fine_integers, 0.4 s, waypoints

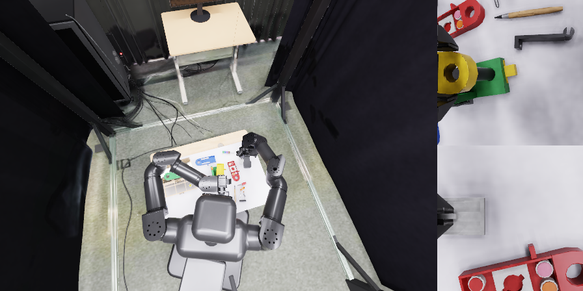R 507 -174 42, 0 0 -100, -15 99 0, 5. L 293 -19 137, 25 2 -97, -8 100 0, 52. Camera 66 -6 1294, 38 2 -92, 8 -100 2
50658,-17375,4201,2313,-31314,-56,516,29275,-1939,13741,-1184,28902,122,5152

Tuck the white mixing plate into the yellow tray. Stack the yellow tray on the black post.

50676,-17368,4214,2333,-31313,-55,0,29224,-1874,13257,-1176,28906,133,1048
